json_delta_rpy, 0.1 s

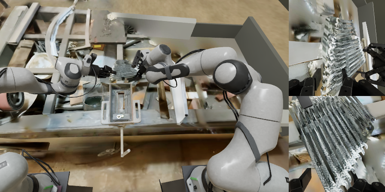R 683 -74 283, 24 39 -89, 94 -33 10, 75. L 680 87 286, 18 -85 -49, -10 -51 85, 43. Camera -16 -14 1152, 51 -11 -85, -6 -99 9

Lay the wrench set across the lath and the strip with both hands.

{"right": {"position": {"x": -0.3, "y": -0.5, "z": 0.0}, "grip": 0.38}, "left": {"position": {"x": -0.2, "y": 0.6, "z": -1.0}, "grip": 0.03}}
